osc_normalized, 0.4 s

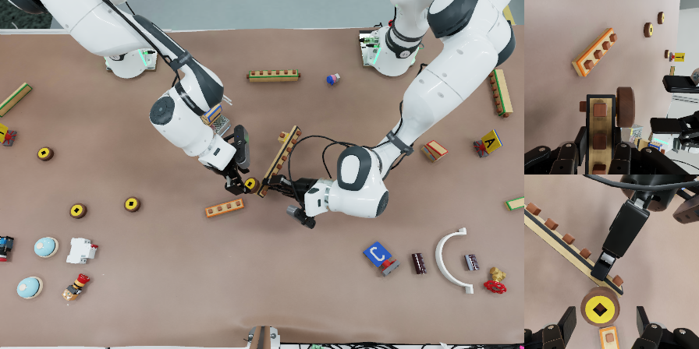R 552 -30 152, 16 47 -87, 97 10 23, 68. L 545 38 106, -32 -80 -51, -14 -49 86, 31. Camera 861 37 1038, -35 -2 -94, -1 100 -2

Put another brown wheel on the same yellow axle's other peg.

[0.030, -0.293, -0.053, -0.065, 0.099, -0.164, -0.96, -0.001, -0.004, 0.002, 0.000, 0.000, 0.000, 0.99]
